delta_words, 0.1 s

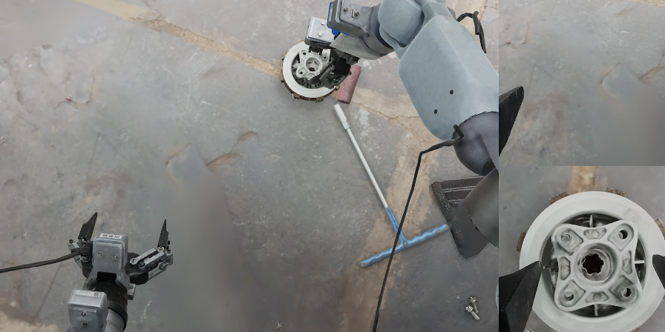R 117 1277 453, -40 91 8, 18 0 98, 72. L -175 1092 149, 9 59 80, 99 -2 -10, 101. Camera 1333, 0 98 20, 100 0 0

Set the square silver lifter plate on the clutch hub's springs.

R right 2 down 1 near 1 tipaway 0 open 1
